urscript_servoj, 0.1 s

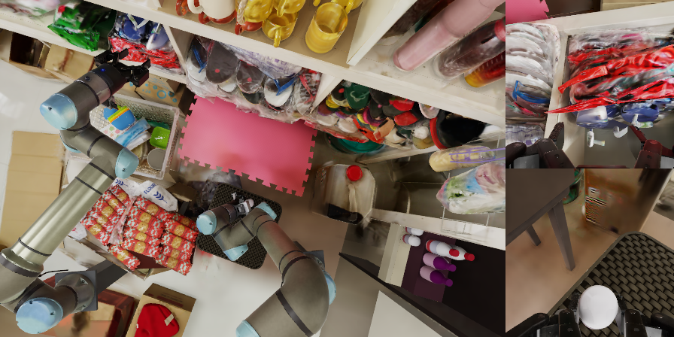R joints 126 -69 133 -143 -120 294, 301 -257 -44, 14 -51 -85, -96 -27 1, 39. L joints 52 -58 72 -159 -85 -3, 789 57 358, 70 -42 -57, 52 86 0, 71. Camera 372 -231 1202, 6 -4 -100, -8 -100 4
servoj([2.1946, -1.1963, 2.3223, -2.4990, -2.0944, 5.1251]) # right
rq_move(141) # right
servoj([0.9084, -1.0164, 1.2590, -2.7813, -1.4808, -0.0548]) # left
rq_move(48) # left

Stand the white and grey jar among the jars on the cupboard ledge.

servoj([2.1946, -1.2040, 2.3212, -2.4904, -2.0944, 5.1251]) # right
rq_move(255) # right
rq_move(47) # left
